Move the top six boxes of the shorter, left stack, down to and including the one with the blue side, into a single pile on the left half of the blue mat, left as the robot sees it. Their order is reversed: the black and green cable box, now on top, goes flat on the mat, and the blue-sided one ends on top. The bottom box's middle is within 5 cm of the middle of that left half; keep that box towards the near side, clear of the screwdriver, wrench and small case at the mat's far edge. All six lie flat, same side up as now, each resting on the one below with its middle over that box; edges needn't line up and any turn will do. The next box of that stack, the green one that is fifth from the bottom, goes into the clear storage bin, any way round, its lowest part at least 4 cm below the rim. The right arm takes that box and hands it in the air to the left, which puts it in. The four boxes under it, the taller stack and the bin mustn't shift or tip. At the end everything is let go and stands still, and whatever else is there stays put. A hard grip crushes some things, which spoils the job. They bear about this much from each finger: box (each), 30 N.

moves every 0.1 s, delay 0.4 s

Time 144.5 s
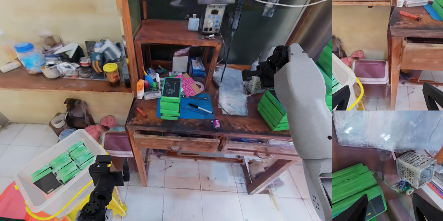C547 R609613397519587546496454589056e606618278 L451651326500533594600500500089e456644166 E500547

R520500505
R515502504
R511502503
R510501503e512492499
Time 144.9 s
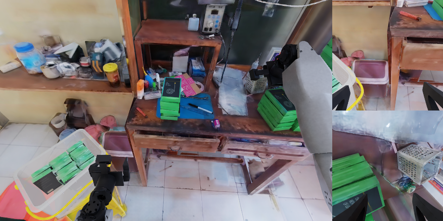C547 R618614400519588544495456590056e612614279 L451651326500533594600500500089e456644166 E500547

R507500501e513492498
R510499500
R509501501
R507502502
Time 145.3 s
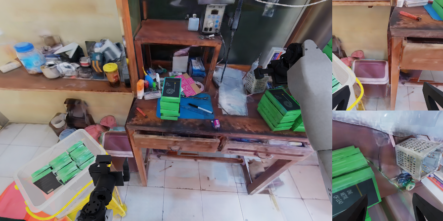C547 R623614402518588544495456590056e614612279 L451651326500533594600500500089e456644166 E500547

R507501502
R505501501e508494499
R503500500e508495499
R504499499
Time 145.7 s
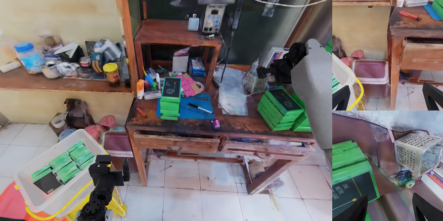C547 R626614402519588544495456590056e617610279 L451651326500533594600500500089e456644166 E500547

hold
hold
R499502500
hold
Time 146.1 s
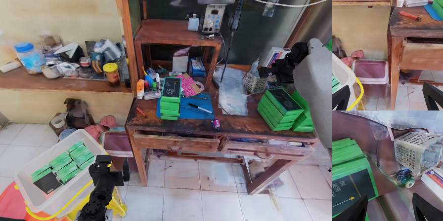C547 R628614403518588544495456590056e619608279 L451651326500533594600500500089e456644166 E500547

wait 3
R501502505
R503503511
R507505523
R508507531500500499500
R506512524
R502515515
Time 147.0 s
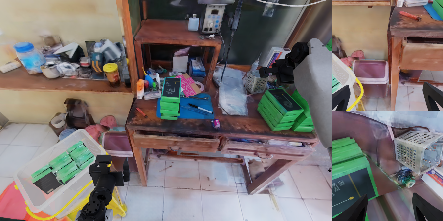C547 R629615404518588544496456590056e618607280 L451651326500533594600500500089e456644166 E500547

R501519505
R500525499
R501520490
R502513483e513511483
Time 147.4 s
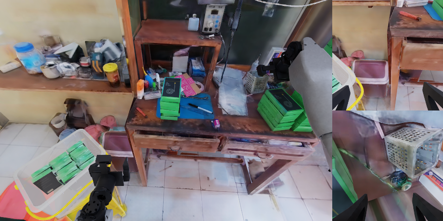C547 R631618413519588544496456590056e615603286 L451651326500533594600500500089e456644166 E500547

R503505479e517510480
R508500476
R508500476
R506502476
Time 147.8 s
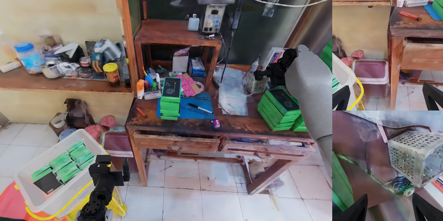C547 R631626413519588544495456590056e615606284 L451651326500533594600500500089e456644166 E500547

R504502476
R504502477
R504493486
R503484495
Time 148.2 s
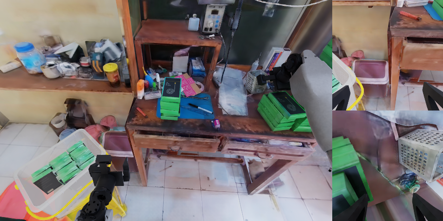C547 R632625405519587545495455589056e620609277 L451651326500533594600500500089e456644166 E500547

R500471500501500500500e511486504
R500458502503500500500e514482505
R504462490509499500500
R503473480514498502500
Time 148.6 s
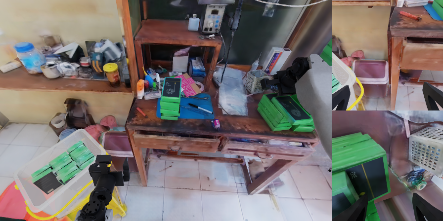C547 R633625398519588543495457590056e624611272 L451651326500533594600500500089e456644166 E500547

R501489467515496502500
R500504464512496502500
R498504471510497502500e518515455
R498503481506498501500e512508471
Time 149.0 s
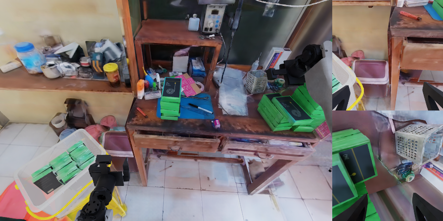C547 R632609397517584552495448585056e629608270 L451651326500533594600500500089e456644166 E500547

R500500482506498500500
R501495485508499501500
R500496479509498501500
R498501480507498501500
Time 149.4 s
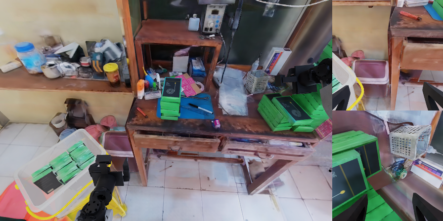C547 R632609387512576564493436577056e635614255 L451651326500533594600500500089e456644166 E500547

R497506486503498501500
R499505486504498501500
R501500484507498501500
R501500479509498501500
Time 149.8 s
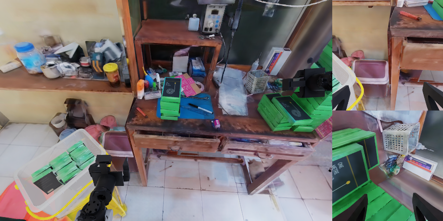C547 R634605382510567573494427568056e638617246 L451651326500533594600500500089e456644166 E500547

R498508480506498501500
R497510483503498501500
R498509481505497502500
R501505482506498502500
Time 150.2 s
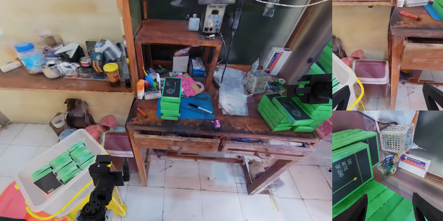C547 R635604376508560580494421560056e639620236 L451651326500533594600500500089e456644166 E500547

R503508478507498501500
R499511481505497501500
R498514478505497502500
R501511475508498502500
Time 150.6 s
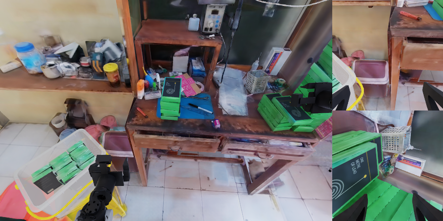C547 R635606370505553585494415553056e638624226 L451651326500533594600500500089e456644166 E500547

R502506479507499502500e494506468
R500514476506498502500e492506464
R499510483504497501500
R503507480505498501500
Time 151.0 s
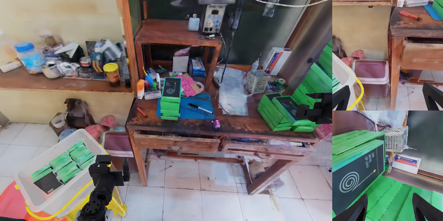C547 R636608362502544590494410544056e635628214 L451651326500533594600500500089e456644166 E500547

R502511475509497502500
R504512470513497503500
R503531477510497504500
R501536489509497503500
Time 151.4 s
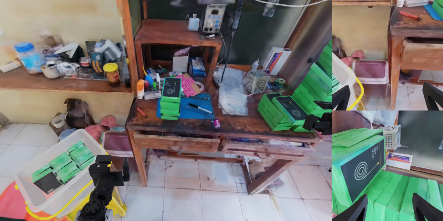C547 R638610354499535594494406535056e631631201 L451651326500533594600500500089e456644166 E500547

R503526496505499502500
R503517501504500501500
R501514504506499501500
R501514504506498501500
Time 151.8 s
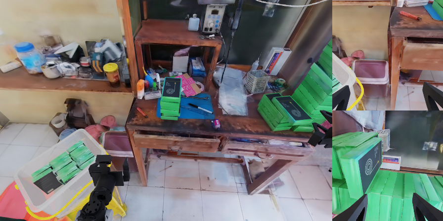C547 R639614346493517598496402517056e624634189 L451651326500533594600500500089e456644166 E500547

R501518503503499501500
R500513502503499501500
R500507502503499501500
R500507503503499500500
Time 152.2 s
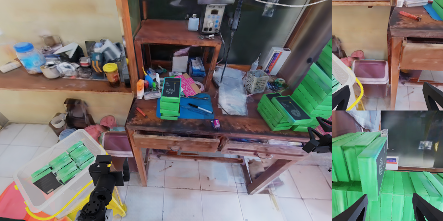C547 R640621346492508599498400508056e619637188 L451651326500533594600500500089e456644166 E500547

R500507503
R500508502502499501500
R500506502503499501500
R500504501
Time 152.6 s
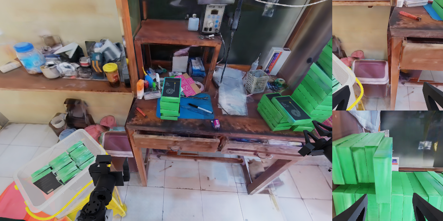C547 R640626347490504599499400504056e617638188 L451651326500533594600500500089e456644166 E500547

R499502501
hold
hold
hold
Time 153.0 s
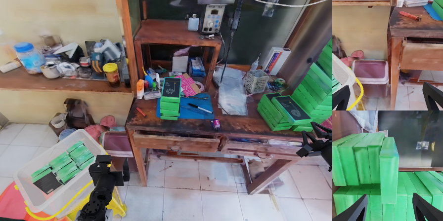C547 R641629348490501599500400501056e616639189 L451651326500533594600500500089e456644166 E500547

hold
R498499505
R497499510
R497499517
R497498521
R498496524500499499500
R498495524 Le493500500
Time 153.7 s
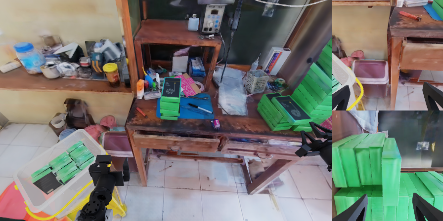C547 R640629349489500599500400500056e616639190 L451651326500533594600500500089e456644166 E500547

R499496520 Le492500500
R499497515
R500499508500500500495
R502500503500500500495
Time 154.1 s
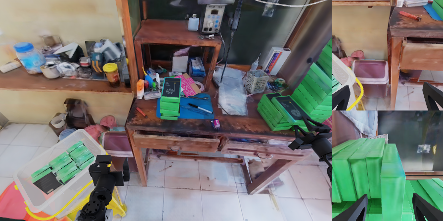C547 R638629357488500599500400500056e616640197 L451651326500533594600500500089e456644166 E500547

R503500500500500500491
R502501499500500500491
R502501500500500500491
R501500500500500500491
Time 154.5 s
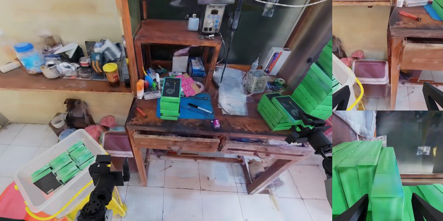C547 R637628362487500599500400500053e617641202 L451651326500533594600500499089e455644166 E500547

R501500500500500500491
R500499500500500500491
R500499500500500500491
R500500500500500500491
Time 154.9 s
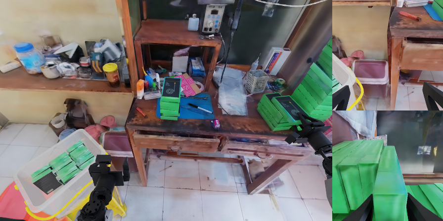C547 R637628362487500599500400500038e617641203 L451651326500533594600500500089e455644166 E500547

R500500500500500500491
R500500500500500500495
R500500500500500500495
R500494498500500500495 L501498499499501499495
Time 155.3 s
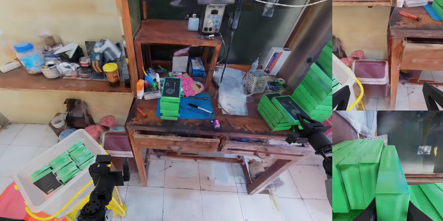C547 R637628362487500599500400500025e617640203 L451651326500533594600500500089e454644166 E500547

R500489497500500500505 L502497499498502497495
R492491496 L505493498495505493491
R484488496 L506490497492508491491
R472494495 L505487497492508491491
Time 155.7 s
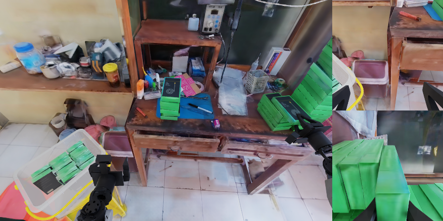C547 R637628362487500599500400500025e617640202 L451651326501533594600500500088e454644166 E500547

R465498495 L505486499494507491494
R465502496 L505489499495506492500
R467501495e492503491 L505491498494506493500e486503510
R467499493500499500500e495501490 L505491498494506492500e482502511
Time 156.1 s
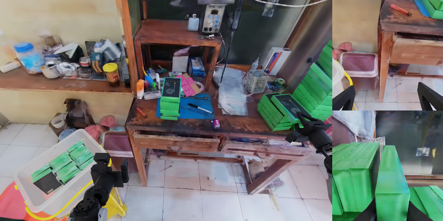C547 R634624361488501599499400500025e617641201 L454650324512541590599488492075e452645167 E500547

R465497492500498500500 L505489499494507492500
R464497490500495500500 L504490499494507493500
R464496488501493500500 L506489499494507492500
R463498487500491500500 L505489498494506492500e458496511
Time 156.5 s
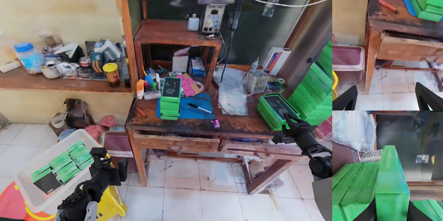C547 R620625359487501599500400501025e612642199 L457646323526547584595475485071e449646171 E500547

R465498485500489500500 L505489498494506493500
R466496483500488500500 L504490496493508493500e422482511
R468496483501488500500 L506490496493509492500e426480514
R468495483501488500500 L506489496492509491500e430478517
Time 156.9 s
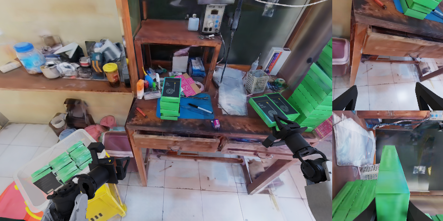C547 R606624356480501598500400501025e611642195 L459642322540550577590461479071e442646176 E500547

R466496483500487501500 L506488496491510490500e435477520
R468496484500487501500e515491495 L505489497491509491500e443478520
R469496484500487500500e515491496 L504489498492509491500e450478520
R468495483500487499500 L504489498493509492500e457479519
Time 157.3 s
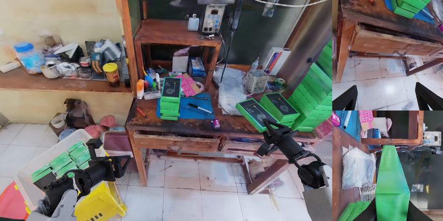C547 R593623349464501593499400500025e613641191 L462639321550550570583450476071e423642179 E500547

R469494483500488500500 L502492499494507494500
R467495483500488501500 L504492499494506493500
R467496483500487500500 L506491498493507492500e470481516
R469496483500487500500 L505493497494507493500e465476517
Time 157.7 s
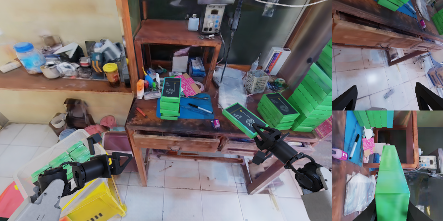C547 R580622343447501585499400501025e618638189 L465634319566549557572436473071e404635186 E500547

R469495484501487500500 L501491499494507494500
R468495483501487500500 L502490499494507493500
R468494484501488501500 L505491499494507492500e474479518
R469491485501488501500e517491511 L506492497494507492500e471474518
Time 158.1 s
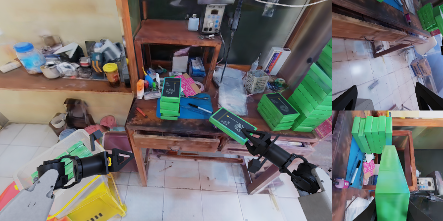C547 R566621336433502574499400501025e621636189 L468631317577545546560425473071e394630192 E500547

R468492485500487501500e520489515 L502491499494507493500
R471492485501487499500 L502489500494506493500
R471492486501488500500 L505489499494506492500e480478519
R468492484501488501500e514492519 L506491497494507492500e476472521
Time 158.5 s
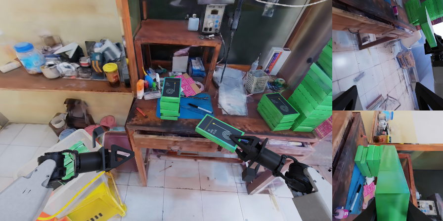C547 R553621329421501561499400501025e624635191 L471628316586539534548416475071e384622198 E500547

R468493483501487501500e517489522 L501491500495507494500
R472492485501487499500 L501488502495506493500
R472490488501488500500 L505487500494507491500e482473524
R470490487501488501500e509494527 L505491497494507493500e480469525
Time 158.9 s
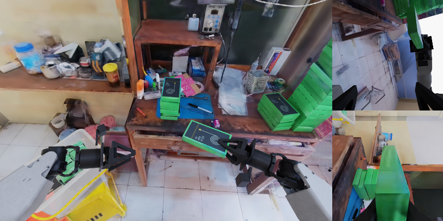C547 R540619322412501547499400501025e629632197 L473624314593531522535408480071e377615205 E500547

R472493486501489501500e511491526 L499490503496506495500
R482493492501492500500 L499485506497504494500
R488491497502494500500 L501489503497504495500e490480519
R487494495501495501500e508492518 L502492499497504496500e491480517
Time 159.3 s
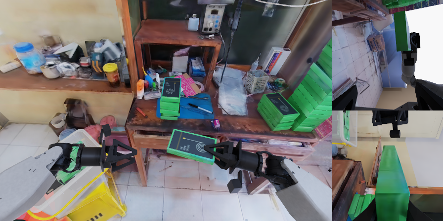C547 R527618315405502530499400501025e633630205 L476622312597520510522403487071e370606212 E500547

R487497494500495501500e510490518 L500494501499503498500
R495498499 L498490506
R498494503501499500500 L501493502498503496500e495487513
R495495499500498501500e507492512 L504494498496505494500e493481518
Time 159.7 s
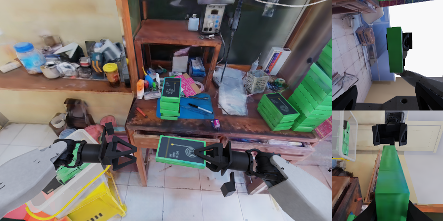C547 R519616311402501518499400500025e636628212 L477619311599513502513401492071e366599219 E500547

R493496497e509489514 L503492500496505494500e493477522
R495497499501498500500 L500484505497504494500e493476523
R499496502 L500485504497504494500e494478521
R499496502 L501488503497504495500e496481520
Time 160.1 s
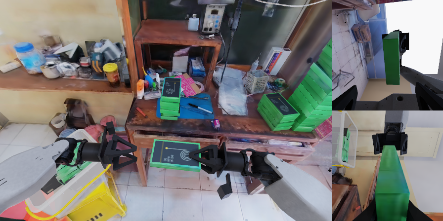C547 R516616309401501513499400500025e638625217 L478618311600509499509401494071e364595223 E500547

R499498500e507492507 L500490504499503497500e497486514
Re507492507 L499491505e498491509
R501499502 L498492505
R502497503 L499495502
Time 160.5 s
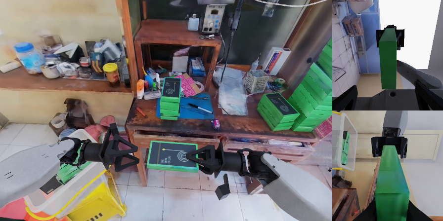C547 R514616308401501511499400500025e640623220 L479616310600502493502400499071e362589229 E500547

hold
hold
hold
hold
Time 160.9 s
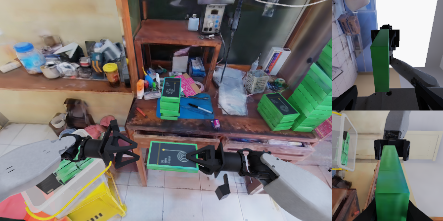C547 R514616308401501511499400500025e642621222 L479613312600500492500400499071e362586232 E500547

hold
hold
hold
hold
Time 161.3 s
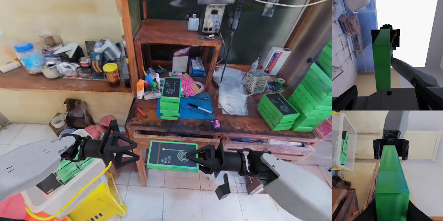C547 R514615308401501511499400500025e642621222 L479613312600500492500400499071e362586232 E500547

hold
L505501500500500499495
L511501500500500499495
L518500500500499500491
L522500500500499500491e504503512
L517498498500500499492e502498511
L513495502
L512493505
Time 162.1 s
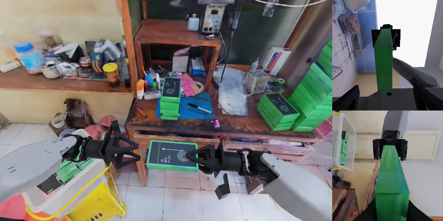C547 R514615308401500511499400500025e642621222 L480614312600500492500400500064e362587233 E500547

L513497502
L512498501
L508499501e501496508
L508499500e500494509
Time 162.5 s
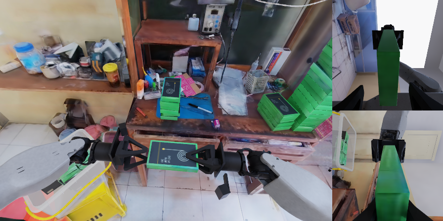C547 R514615308401500511499400500025e642621222 L487615311600500492500400501055e363588236 E500547

L507495503
L507492505
L507497502
L505499500500500499495
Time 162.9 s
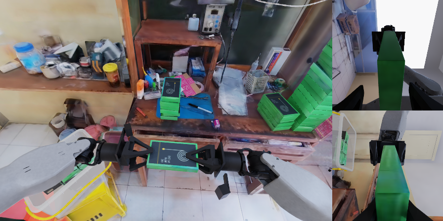C547 R514615308401500511499400500025e642621222 L491616310600500492500400502055e365589238 E500547

L503499501500500499495
L501500501500500500491e500496503
L501500501500500500491e499496503
L500497503501499500491
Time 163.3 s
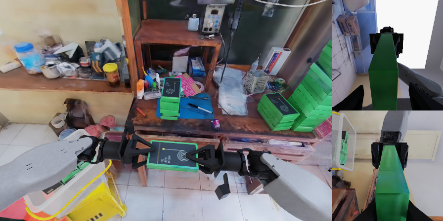C547 R514615308401500511499400500025e642621222 L493614311600500492500400500054e365588240 E500547

L500495505502499499491
L500500500500500500491
L500502499499500501491
L500501499500500501491
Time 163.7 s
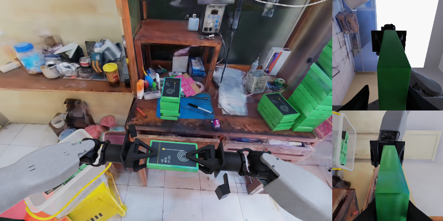C547 R514615308401501511499400500025e642621222 L494615310600500491500400501041e365588240 E500547

L500499500500500500491
L500500500500500500491
L500500500500500500495
L500500500500500500495
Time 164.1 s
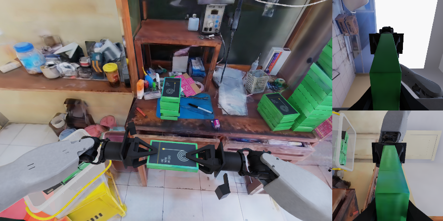C547 R514615308401500511500400500025e642621222 L494614311600499492499400501027e365588241 E500547

L500500500500500500495
L500500500500500500505
hold
hold
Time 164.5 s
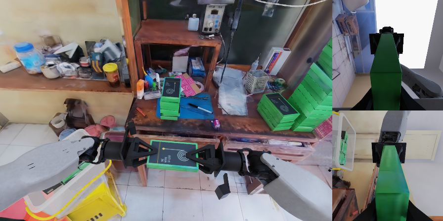C547 R514615308401500511500400500025e642621222 L494614311600500492500400500025e365588241 E500547

R500500500500500500536
R500500500500500500536
R500500501500500500524
R500500501500500500505
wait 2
